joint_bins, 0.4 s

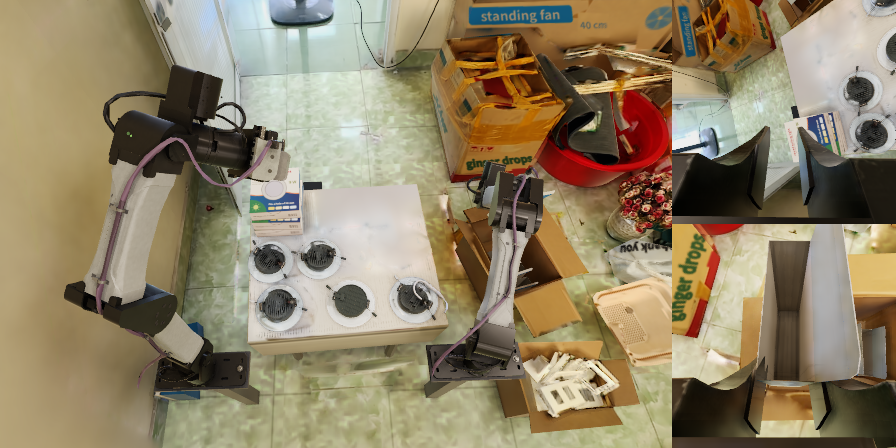R joints -16 158 95 16 43 41, 504 -559 -155, 28 -79 -54, -95 -29 -7, 38. L joints -25 94 129 -84 38 80, 287 90 387, 20 -78 -60, -80 22 -56, 27. Camera -165 -12 962, 49 1 -87, -3 -100 -2

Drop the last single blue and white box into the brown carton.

127 173 169 127 128 128 100 128 128 128 128 128 128 80
